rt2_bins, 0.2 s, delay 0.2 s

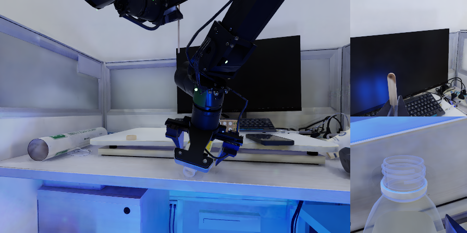R 419 -76 39, 54 5 -84, 29 93 24, 87. L 510 -36 411, 73 -67 16, -68 -74 0, 5. Camera -27 -11 145, 100 -2 -3, -2 -100 -1

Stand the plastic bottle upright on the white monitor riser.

0 128 128 128 128 128 128 1 128 128 128 128 128 128 255
